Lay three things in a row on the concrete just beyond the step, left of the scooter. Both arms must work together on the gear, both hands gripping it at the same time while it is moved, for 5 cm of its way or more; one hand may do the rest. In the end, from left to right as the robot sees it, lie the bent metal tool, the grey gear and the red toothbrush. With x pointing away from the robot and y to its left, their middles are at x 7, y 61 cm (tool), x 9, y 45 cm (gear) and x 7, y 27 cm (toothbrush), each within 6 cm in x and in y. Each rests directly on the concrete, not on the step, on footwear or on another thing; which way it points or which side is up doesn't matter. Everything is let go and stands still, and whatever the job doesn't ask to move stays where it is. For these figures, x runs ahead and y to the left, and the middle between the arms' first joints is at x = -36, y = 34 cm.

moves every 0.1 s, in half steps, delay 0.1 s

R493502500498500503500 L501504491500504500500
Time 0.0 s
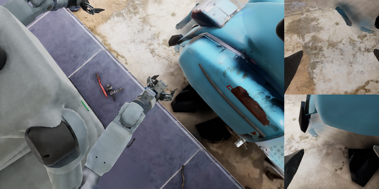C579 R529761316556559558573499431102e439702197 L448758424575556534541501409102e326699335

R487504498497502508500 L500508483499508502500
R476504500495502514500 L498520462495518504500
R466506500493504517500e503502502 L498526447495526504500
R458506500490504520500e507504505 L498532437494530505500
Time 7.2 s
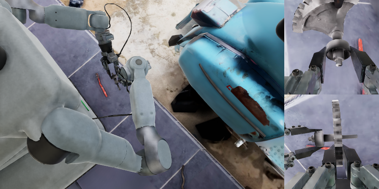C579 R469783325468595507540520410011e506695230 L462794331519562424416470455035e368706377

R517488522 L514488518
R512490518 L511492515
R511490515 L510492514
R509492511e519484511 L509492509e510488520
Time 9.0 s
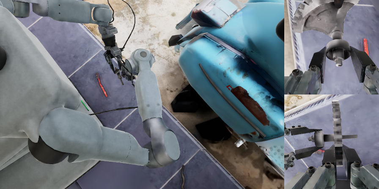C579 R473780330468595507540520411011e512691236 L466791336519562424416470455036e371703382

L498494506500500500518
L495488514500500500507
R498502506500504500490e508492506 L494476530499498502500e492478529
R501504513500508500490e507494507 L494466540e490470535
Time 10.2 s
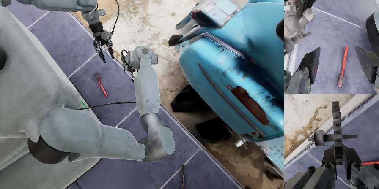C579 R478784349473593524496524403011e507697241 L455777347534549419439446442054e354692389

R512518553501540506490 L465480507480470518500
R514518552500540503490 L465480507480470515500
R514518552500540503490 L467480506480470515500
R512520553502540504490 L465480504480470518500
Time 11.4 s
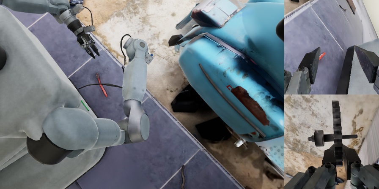C579 R486800375489591540437525426011e486711256 L443769350556536425478420444054e334683384

R496578495
R496578495
R496580495
R496580492
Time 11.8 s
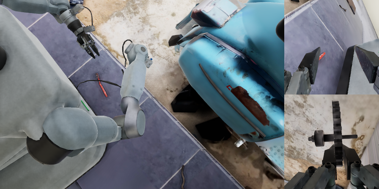C579 R486815375489591540437525426011e482712261 L443769350556536425478420444054e334683384

R496574492
R497562493
R498550496
R498530496
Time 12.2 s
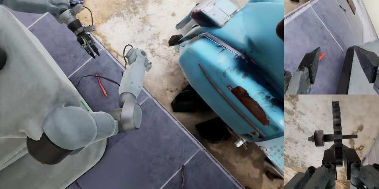C579 R486827374489591540437524426011e479712267 L443769350556536425478420444054e334683384

R498524499
R497522500 Le501492508
R496524499 Le501492508
R497522498
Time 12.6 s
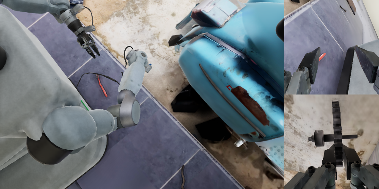C579 R486831374489591540437524426011e478712270 L443769351556536425478420444054e334683384

R498518499
R497512500
R497512500
R497514500
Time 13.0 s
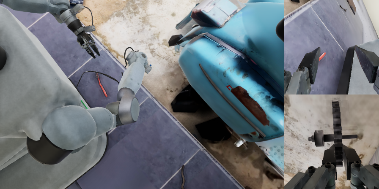C579 R486834374489591540437524426011e477712272 L443769350556536425478420444054e334682385

R496514499
R497508498
R497504498
hold
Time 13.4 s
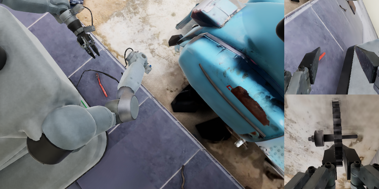C579 R486835374489591539437524426011e476712274 L443769350556536425478420444054e334682385

hold
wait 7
R499500502500500500532
R500500503500500500532
R500500500500500500527
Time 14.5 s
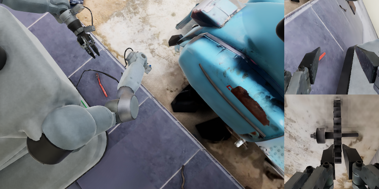C579 R485835375489591540437525426032e476712274 L443769350556536425478420444054e334682385

R501506491498500499510
R503496490
R501484491
R503462492
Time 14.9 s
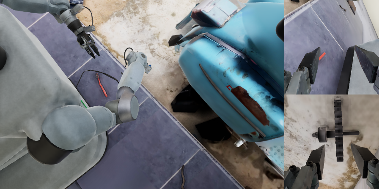C579 R486834374489591539437524426041e477712271 L443769350556536425478420444054e334682385

R503446490
R511432474
R518422461
R530422440
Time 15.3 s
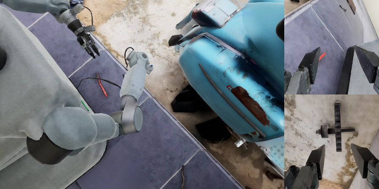C579 R489822367489592538437523426041e482712258 L443769350556536425478420444054e334682385

R534422431
R541426419
R542426417
R543428415502500501506
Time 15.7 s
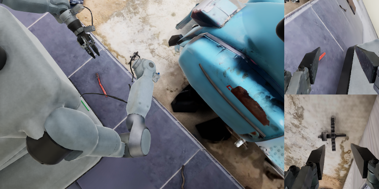C579 R497808351489592539437524426041e488709238 L443769350556536425478420444054e334682385

R542430417500500500506e505474407
R537442428498502499523e493482424
R527454441500504500520
R523468450499504502515
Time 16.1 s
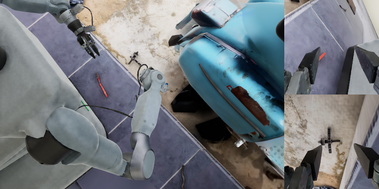C579 R505797336489592538436523427061e490704222 L443769350556536425478420444054e334682385

R523476443494506501523
R524478439490508500520e490490463
R517486456493506500514e483498476
R516488457493508503522
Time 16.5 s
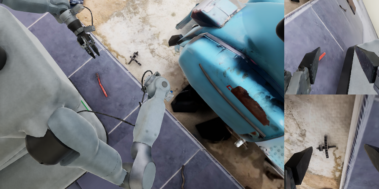C579 R509793325490594534433519428083e490701215 L443769350556536425478420444054e334682385

R520488441489510502518
R529486428484512501514
R524484431486510502505e488490472
R526486433487510501500e484494471
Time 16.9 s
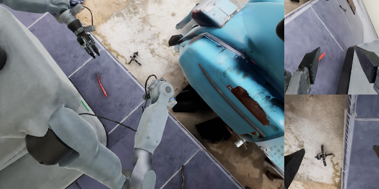C579 R514791312491596526428511432101e490698209 L443769350556536425478420444054e334682385

R526486433487512501500
R527486431487514501500
R527486431487512501500
R524486429486512500500
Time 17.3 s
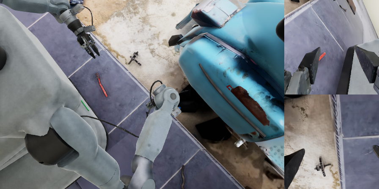C579 R519789299492598517422505438101e489695204 L443769350556536425478420444054e334682385

R526486430487512498500e495482472
R524486431488512499500e494484474
R526486430487512501500
R526486430486514500500
